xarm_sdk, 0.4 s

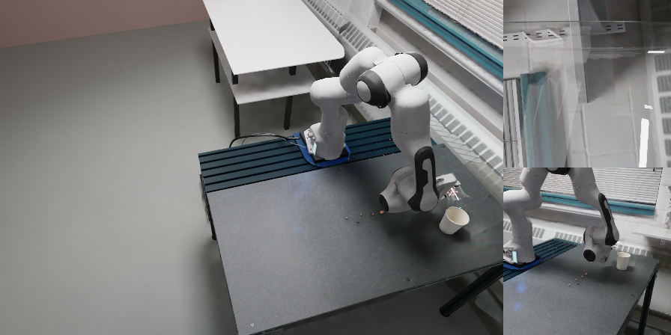R 427 303 145, 4 100 0, -10 1 -100, 65. Camera 973 -642 1151, -64 17 -75, 26 96 0
arm.set_servo_cartesian([427.4, 302.5, 144.8, -89.8, 5.6, -2.3])
arm.set_gripper_position(713)

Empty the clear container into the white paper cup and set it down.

arm.set_servo_cartesian([433.1, 301.9, 148.5, -89.1, 10.6, -2.0])
arm.set_gripper_position(668)
